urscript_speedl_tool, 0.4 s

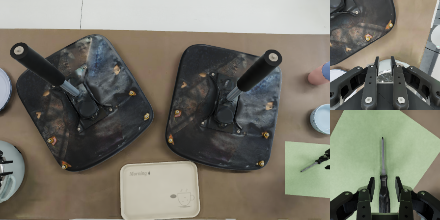R 630 822 -75, -17 98 -8, -46 -1 89, 38. L -425 601 -68, 1 100 0, 6 0 -100, 26. Camera 874, 1 99 15, 100 -1 0

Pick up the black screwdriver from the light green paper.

speedl(in_tool([0.000, 0.000, 0.001, 0.00, 0.00, -0.01]), a=5) # right
rq_move(145) # right
speedl(in_tool([0.000, 0.000, 0.000, 0.00, 0.00, 0.00]), a=5) # left
rq_move(180) # left
